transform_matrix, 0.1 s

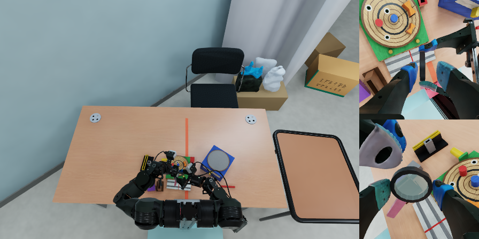R 234 47 151, 37 87 -34, 76 -49 -43, 48. L 248 60 195, 21 -42 -88, -36 -87 33, 21. Camera -84 30 1320, 51 1 -86, 1 -100 0
right matrix: 0.540 0.758 0.366 0.234 0.095 -0.487 0.868 0.047 0.837 -0.433 -0.335 0.151; gripper: 0.048
left matrix: 0.906 -0.365 0.213 0.248 -0.253 -0.872 -0.419 0.060 0.338 0.326 -0.883 0.195; gripper: 0.021

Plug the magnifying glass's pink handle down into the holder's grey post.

right matrix: 0.539 0.756 0.371 0.234 0.090 -0.490 0.867 0.046 0.837 -0.434 -0.332 0.151; gripper: 0.004
left matrix: 0.910 -0.356 0.210 0.246 -0.247 -0.876 -0.415 0.063 0.332 0.326 -0.885 0.193; gripper: 0.022
